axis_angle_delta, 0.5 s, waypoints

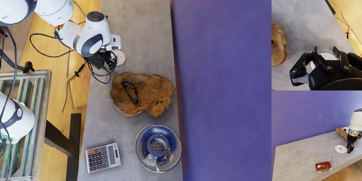R 379 315 10, 0 1 -100, -70 72 0, 61. Camera 492 -321 937, 3 45 -89, 100 -7 0

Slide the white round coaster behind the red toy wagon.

position: 0.4 0.4 -0.2; rotation: -0.85 -0.24 -0.47 0.3; gripper: 6.1
